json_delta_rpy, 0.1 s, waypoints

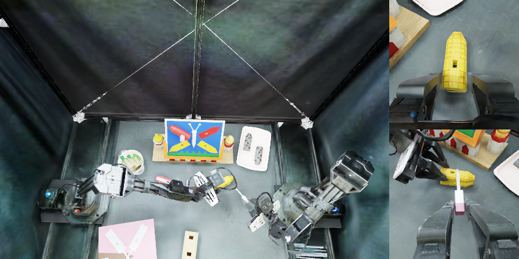R -6 -221 147, 66 53 -52, 63 -77 1, 12. L 83 -113 45, 38 -61 -69, -85 -53 0, 32. Camera -217 18 1244, 43 -2 -90, 2 -100 3

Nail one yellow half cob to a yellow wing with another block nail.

{"right": {"position": {"x": -3.9, "y": 3.4, "z": 2.4}, "rotation": {"roll": 0.5, "pitch": 0.4, "yaw": 0.3}, "grip": 0.00}, "left": {"position": {"x": 0.7, "y": -1.6, "z": 26.2}, "rotation": {"roll": -0.8, "pitch": 0.1, "yaw": 0.9}, "grip": 0.00}}
